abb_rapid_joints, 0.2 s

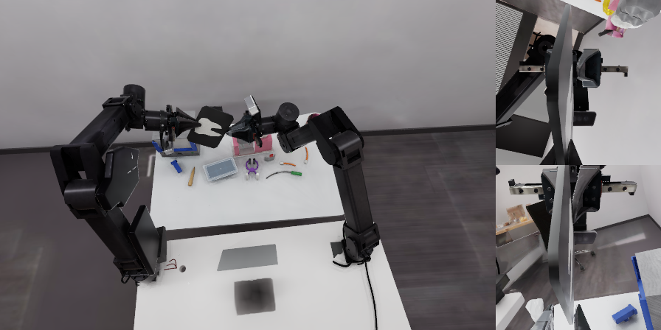R joints 24 132 69 79 -74 32, 371 35 226, -14 99 9, 93 16 -32, 14. L joints -1 105 83 -51 69 -124, 374 127 280, 4 -94 -34, 94 16 -31, 4. Camera -115 12 931, 46 -3 -89, -10 -100 -2
T_ROB_R: MoveAbsJ [24.3,131.9,69.5,78.7,-74.4,32.4], vmax, fine, tool0;
T_ROB_R: g_MoveTo 14.4;
T_ROB_L: MoveAbsJ [-1.5,105.3,82.9,-51.2,68.8,-124.0], vmax, fine, tool0;
T_ROB_L: g_MoveTo 3.8;

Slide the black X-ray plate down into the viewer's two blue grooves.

T_ROB_R: MoveAbsJ [18.9,129.9,65.3,80.7,-78.5,30.8], vmax, fine, tool0;
T_ROB_R: g_MoveTo 15.6;
T_ROB_L: MoveAbsJ [-1.2,105.9,84.3,-54.1,68.0,-121.1], vmax, fine, tool0;
T_ROB_L: g_MoveTo 0.0;
